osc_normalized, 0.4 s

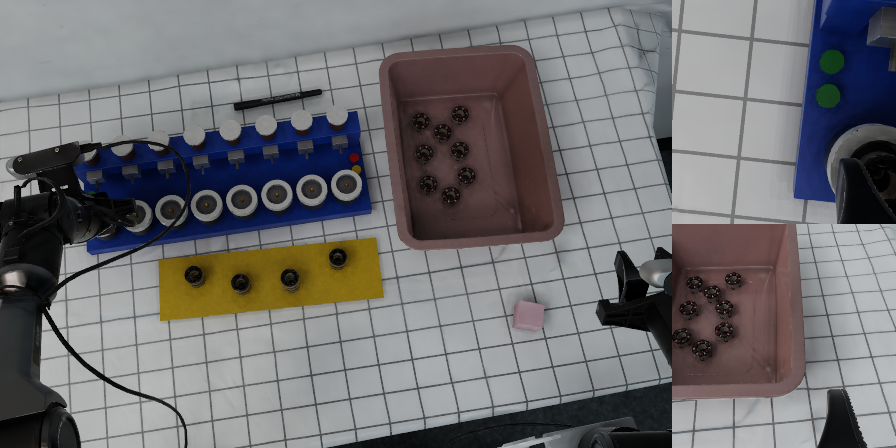R 209 -330 234, 82 -12 -56, -13 -99 1, 37. L 446 305 85, 34 2 -94, 4 -100 0, 24. Camera 99 40 953, 29 -6 -95, -21 -98 0

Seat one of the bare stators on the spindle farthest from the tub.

[0.000, 0.000, 0.000, 0.000, 0.000, 0.000, 0.25, 0.000, 0.000, 0.002, 0.000, 0.000, 0.000, 0.71]
